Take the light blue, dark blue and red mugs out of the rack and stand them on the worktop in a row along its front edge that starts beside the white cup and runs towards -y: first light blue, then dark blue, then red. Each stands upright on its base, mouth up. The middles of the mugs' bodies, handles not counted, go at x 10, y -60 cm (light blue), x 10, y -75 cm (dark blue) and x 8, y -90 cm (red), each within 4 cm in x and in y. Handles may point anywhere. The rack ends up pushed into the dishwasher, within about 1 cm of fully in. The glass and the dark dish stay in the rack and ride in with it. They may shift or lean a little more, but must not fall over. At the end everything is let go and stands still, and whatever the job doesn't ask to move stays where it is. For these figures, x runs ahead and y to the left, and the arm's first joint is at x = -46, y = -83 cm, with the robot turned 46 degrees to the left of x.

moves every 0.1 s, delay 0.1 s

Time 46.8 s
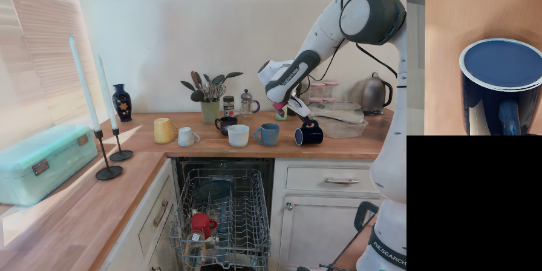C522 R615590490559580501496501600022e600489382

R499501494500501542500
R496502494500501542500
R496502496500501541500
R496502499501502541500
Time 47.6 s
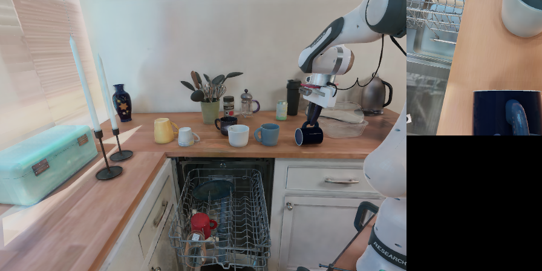C522 R615589486480598497495502600022e611486376

R501500510500502539500
R502502514500502539500
R503502516499502538500
R504503518499503538500
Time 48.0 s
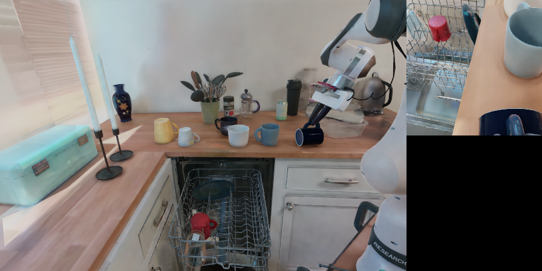C522 R614588483443582496494501600022e615488381

R505504519500503534500
R506504519500503530500
R505503519501503520478
R504501518501503512478
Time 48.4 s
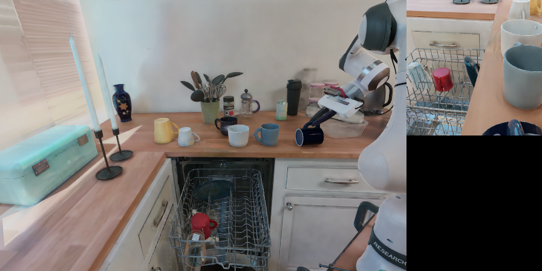C522 R614588484419558494494502600018e620494392

R502499517502503506488
R501500515502503503489
R501500514502504503489
R501487514502503500490
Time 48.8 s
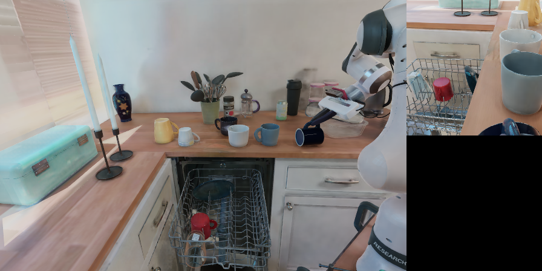C522 R615588485416555494494502600012e621496395

R500474514502503498490
R494468515503502487490
R489466513503501476490
R483470510503500467490
R478474508504500464490
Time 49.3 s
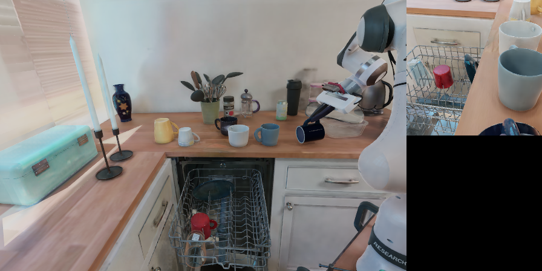C522 R614584487426566492491501600012e619493391

R476483505505501463490
R478492502506501464490
R481500500507501464490
R483504500507500465490
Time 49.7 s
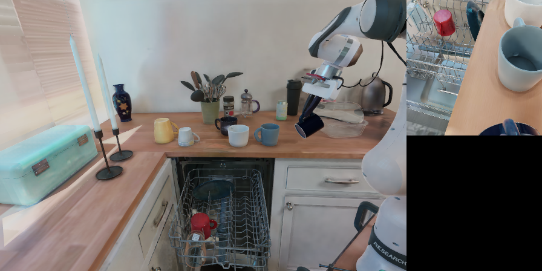C522 R607580489459591492486502599012e612487381

R485508501508500465490
R485509502509500465490
R486513502509500465490
R487515502510499466490
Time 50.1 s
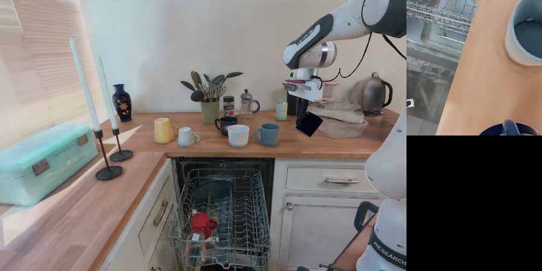C522 R602583489500600496483504598012e607485375

R489518502510499468490
R491520504510498469490
R494524506509499473490
R495527508508499477490
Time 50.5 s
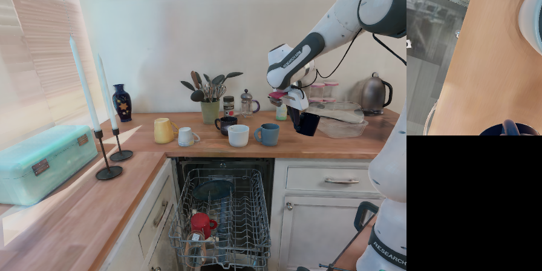C522 R599588487536593505480503598012e603486376

R497528508506500484490
R499527507505501489490
R501520507504502494490
R502513507503502497490
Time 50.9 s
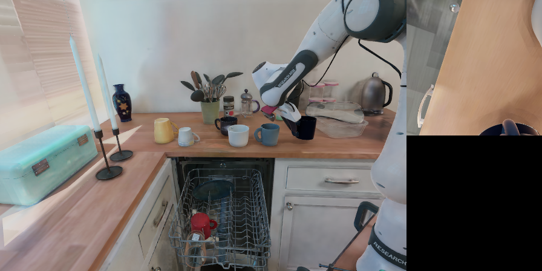C522 R597597488552585509478503598012e599488380

R501508507503502499490
R500506507504501500490
R500506507504501501490
R500507506503501501490
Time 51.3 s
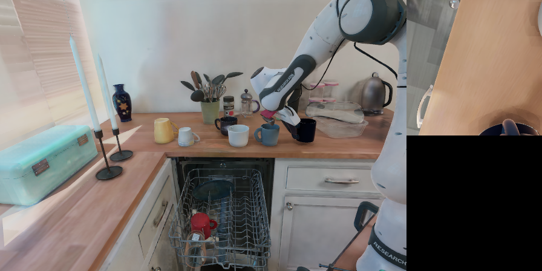C522 R598600488554584509478503598012e598489382

R501506505503502501490
R501505505503502500490
R501504506503502500490
R501503506503502501490
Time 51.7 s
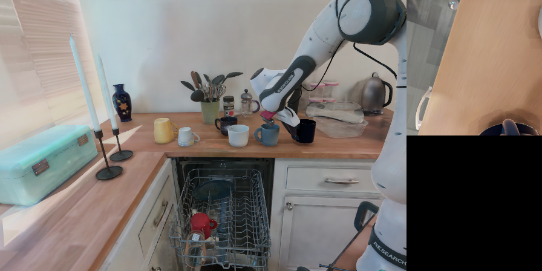C522 R598601488554584509478503598012e598489382

R501502506503502501490
R501502506503502501490
R501502506503502501490
R501502506503502501490
R501502506503502501490
R501502505503501500490
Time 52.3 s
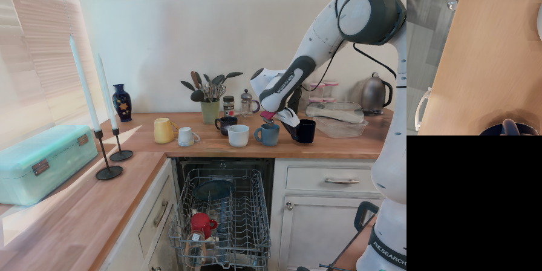C522 R597601488554584510479502598012e598489383

R502502504
R502501503
R501501502
hold
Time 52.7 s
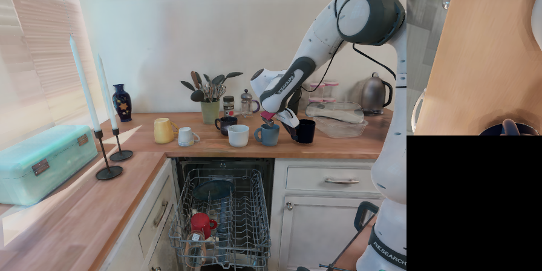C522 R598602489554584511479500598012e597489383

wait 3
R501502501
R501504501
R501506500
R500507500
R500508499
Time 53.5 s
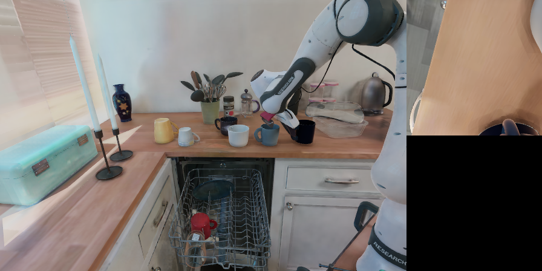C522 R598603489554583511479500598012e597490384

R501508499
R501507499
R501508499
R501507498
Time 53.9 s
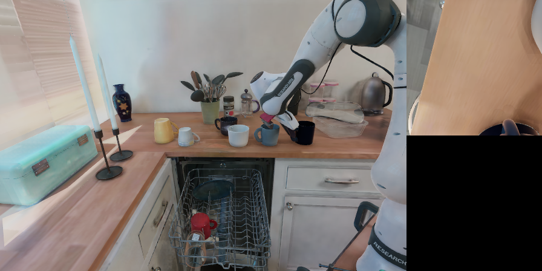C522 R598604490554583512479500598012e597490384

R501507498
R501507498
R501507498
R501507498
R501507498
R501507498
R501507498
R501507498
R501507498
R501507498
R501507498
R501507498
R501507498499500501522
R501507498499500501522
R501506498499500501515
